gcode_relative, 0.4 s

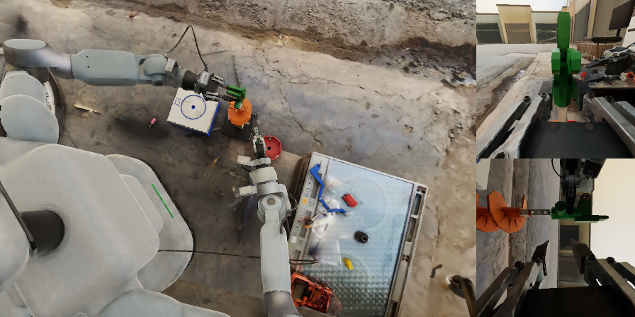R 483 21 384, 42 91 -8, -1 9 100, 34. L 488 123 402, 61 -79 0, -79 -61 0, 26. Camera 319 -126 1253, 6 9 -99, 83 -56 0

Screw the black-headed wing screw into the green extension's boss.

T1 G91 G1 X0.0 Y0.0 Z0.0 A0.0 B0.0 C0.0 S34.4
T2 G91 G1 X0.1 Y0.1 Z-8.4 A0.0 B0.0 C0.0 S0.0
